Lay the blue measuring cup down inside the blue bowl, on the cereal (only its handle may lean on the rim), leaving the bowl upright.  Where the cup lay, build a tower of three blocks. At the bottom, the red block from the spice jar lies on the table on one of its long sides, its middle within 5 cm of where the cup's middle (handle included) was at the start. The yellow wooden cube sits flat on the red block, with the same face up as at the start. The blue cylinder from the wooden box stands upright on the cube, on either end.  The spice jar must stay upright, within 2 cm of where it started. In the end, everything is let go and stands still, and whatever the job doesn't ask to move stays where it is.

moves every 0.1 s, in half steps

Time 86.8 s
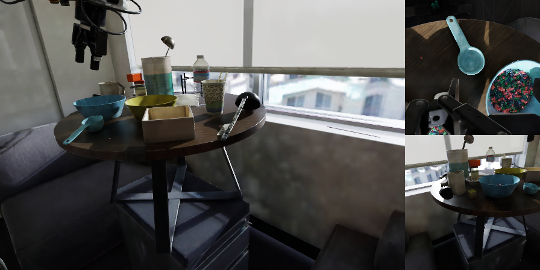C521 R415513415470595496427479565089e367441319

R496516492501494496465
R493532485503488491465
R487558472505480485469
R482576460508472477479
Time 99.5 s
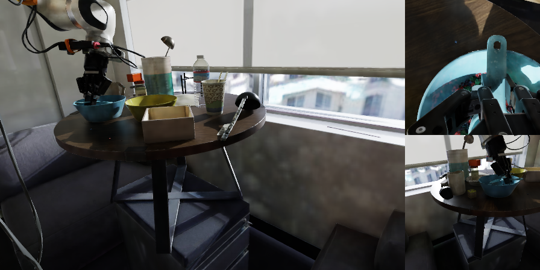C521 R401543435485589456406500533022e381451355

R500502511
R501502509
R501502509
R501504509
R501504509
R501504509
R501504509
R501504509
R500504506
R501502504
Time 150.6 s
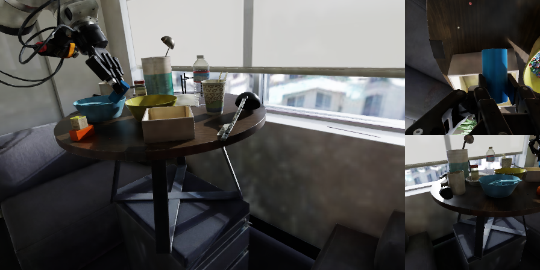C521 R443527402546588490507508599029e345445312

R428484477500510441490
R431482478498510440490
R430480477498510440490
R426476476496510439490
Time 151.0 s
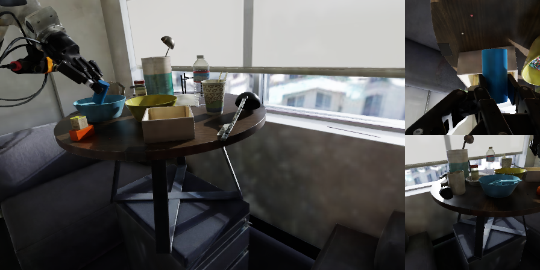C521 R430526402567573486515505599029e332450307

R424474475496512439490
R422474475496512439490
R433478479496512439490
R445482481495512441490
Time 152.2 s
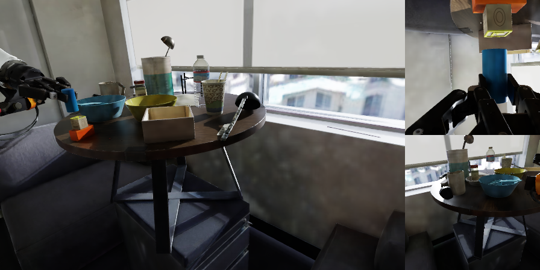C521 R411528397590534474529497596029e313461309

R506516506498496495490
R508520507497496497490
R507522509497494497490
R507518509496494499490
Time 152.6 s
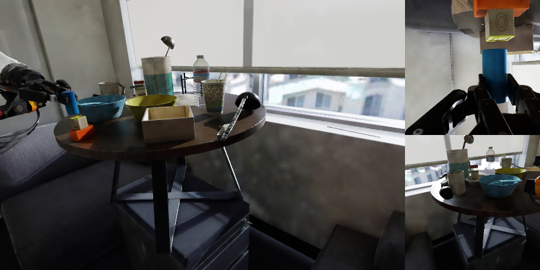C521 R411530397591533473530497595029e313462310

R507514511498494499490
R507510511498494499490
R507510511498494499490
R507508511498494499490
R507508511498494499490
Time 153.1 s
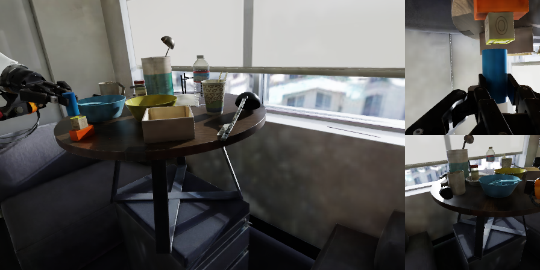C521 R412531397590533473529497596029e313462310

R507506511498494499490
R506506508497494497490
R506504508497496497490
R506504508
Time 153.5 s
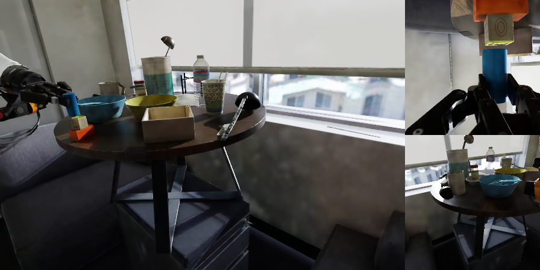C521 R412531397591533473529497596029e313462311

R506504508
R506502508
R503502510
R503502510
R503502510
R503502510
R503500510
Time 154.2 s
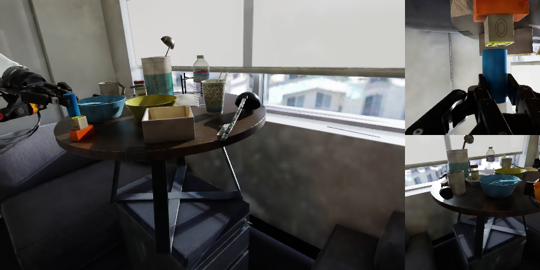C521 R412531397591532474529498596029e313462311

R504502508
R502500505
R502500505
R502500505
R502500505
R502500505
R501500504
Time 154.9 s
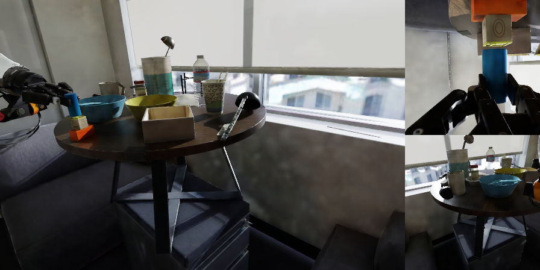C521 R412531398591532474528498596029e313462311

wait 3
R500504500
R500508500
R501508498
R501508498
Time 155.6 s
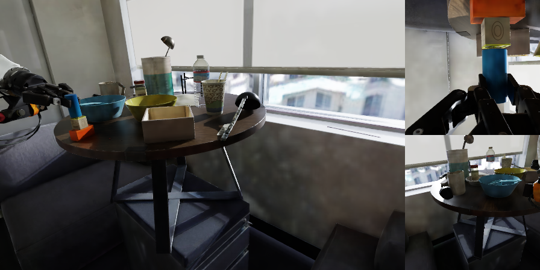C521 R412532398591532475528498596029e313461312

R501504498500500500540
R501504498500500500540
R501502496500500500540
R501502496500500500532
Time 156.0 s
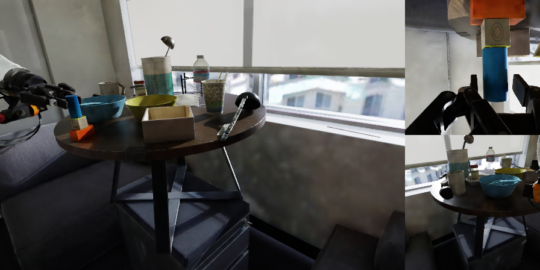C521 R412532398591532474528498596053e313461312

R501502496500500500522
R501502496500500500512
hold
hold
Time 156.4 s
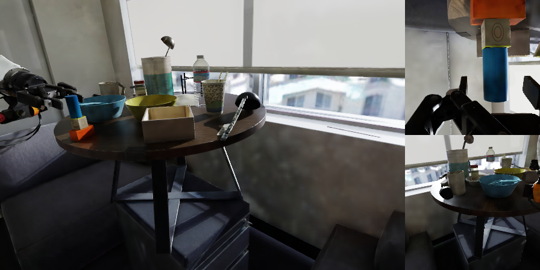C521 R412532398591532474528498596070e313461312

hold
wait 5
R485486505
R471474509
R455456514
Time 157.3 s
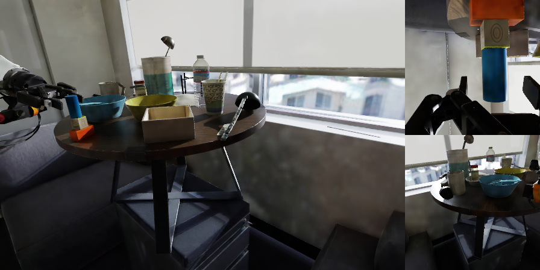C521 R411532399592532475527498596070e313461311

R442438514
R442430509
R446430504
R456440497496504505500
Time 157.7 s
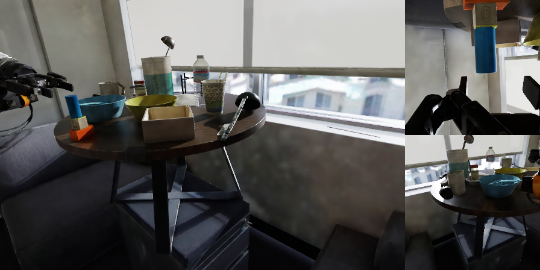C521 R404524402592530477526496597070e313462308

R466450494496504505500
R475466491496504505500
R481478487496504505500
R486486486496504505500
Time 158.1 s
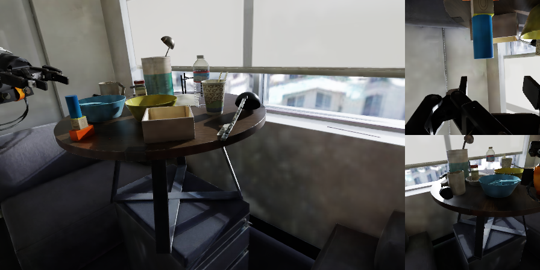C521 R402520403592531477525495597070e313462307

R486488485496504505500
R488490485496504505500
R486490485496504505500
R486490485494504504500
R486490486494504504500
R488490485494504504500
R488490487496504505500
R488490487496504505500
R488490487496504505500
R488490487496504505500
R488490487496504505500
R489490490497504503500
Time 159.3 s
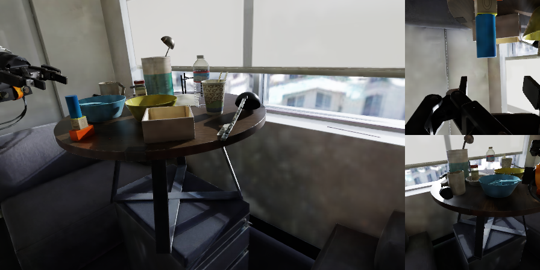C521 R402519402592532476526497596070e313462306

R492492493
R495496496
R499500497
R499500497
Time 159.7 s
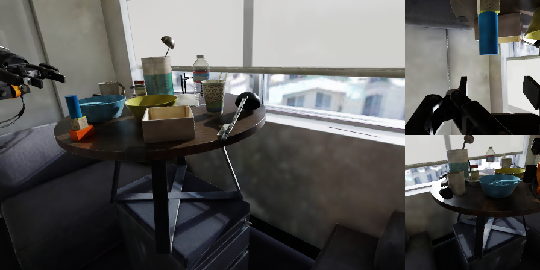C521 R401518401591532475527497596070e312463305

hold
hold
hold
hold
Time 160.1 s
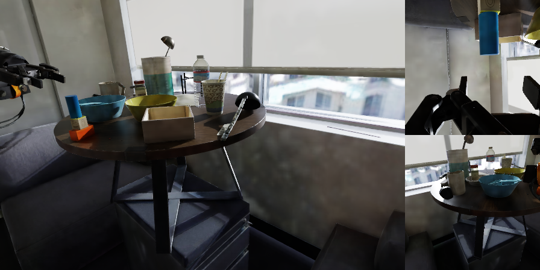C521 R401518401591532475527497596070e312463305

done
